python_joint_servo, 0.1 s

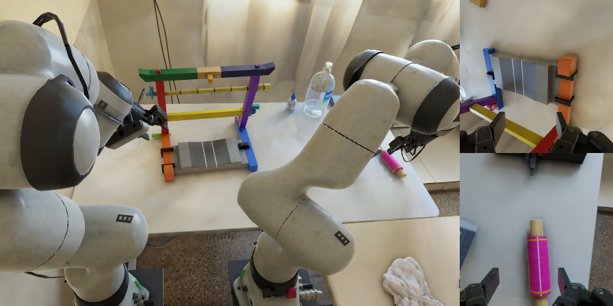R joints -51 39 -10 -94 28 131 -86, 401 -768 85, 25 10 -96, 15 -99 -7, 74. L joints -2 -25 -7 -162 -60 147 -147, 410 84 217, 29 -48 -83, -6 86 -51, 66. Camera -317 -1 922, 66 -13 -74, -12 -99 7
right.servo_j([-0.882, 0.676, -0.182, -1.644, 0.497, 2.281, -1.496])
right.gripper.move(0.074)
left.servo_j([-0.040, -0.434, -0.114, -2.827, -1.047, 2.565, -2.570])
left.gripper.move(0.066)

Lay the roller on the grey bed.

right.servo_j([-0.890, 0.675, -0.174, -1.678, 0.505, 2.348, -1.560])
right.gripper.move(0.073)
left.servo_j([-0.040, -0.434, -0.114, -2.827, -1.049, 2.565, -2.569])
